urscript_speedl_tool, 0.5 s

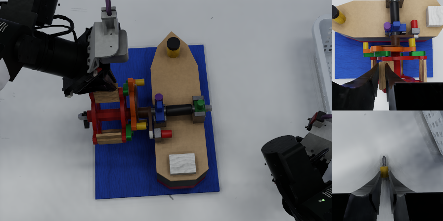R 265 840 216, 29 70 65, 91 1 -41, 12. L -89 671 319, 78 62 5, 5 1 -100, 10. Camera 860, 1 93 37, 100 -1 0

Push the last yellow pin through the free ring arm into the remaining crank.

speedl(in_tool([0.058, -0.013, -0.060, 0.08, -0.04, -0.12]), a=5) # right
rq_move(255) # right
speedl(in_tool([0.002, -0.001, -0.007, 0.00, -0.01, 0.02]), a=5) # left
rq_move(149) # left
